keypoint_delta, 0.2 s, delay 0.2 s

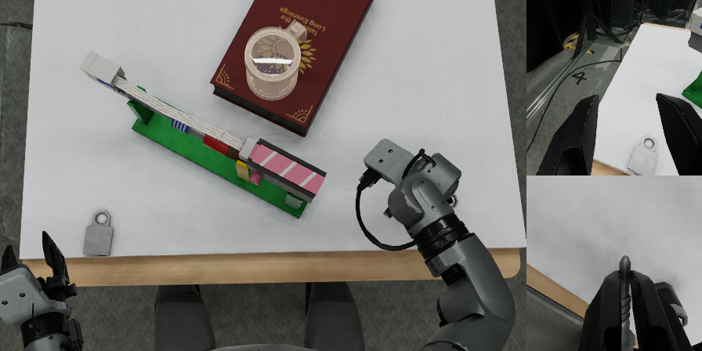R 225 911 131, 2 100 -2, 67 0 75, 7. L -292 744 48, -36 35 86, 92 1 38, 42. Camera 952, 0 98 18, 100 0 0

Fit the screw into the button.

R529465469462489575454486562 L500500500504500502496500498
